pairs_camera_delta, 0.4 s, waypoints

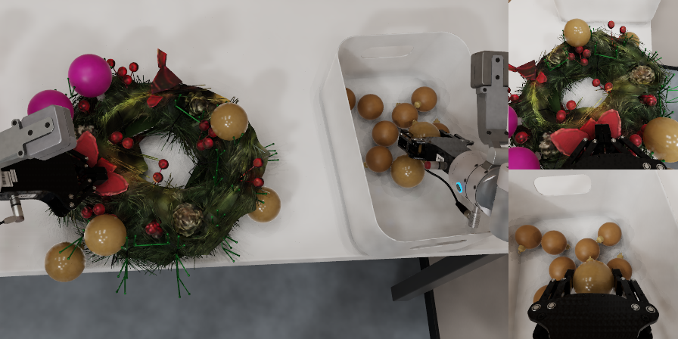R 243 -47 941, -17 -33 93, 98 0 18, 48. L -187 8 796, 66 -1 75, 31 91 -27, 1. Camera 855, 17 -36 -92

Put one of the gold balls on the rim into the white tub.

R: position x=+0 y=+1 z=+2 rotation rx=+0.0 ry=+0.0 rz=-0.2 grip=+12 | L: position x=-15 y=+15 z=+16 rotation rx=-2.5 ry=-2.1 rz=-0.4 grip=+1
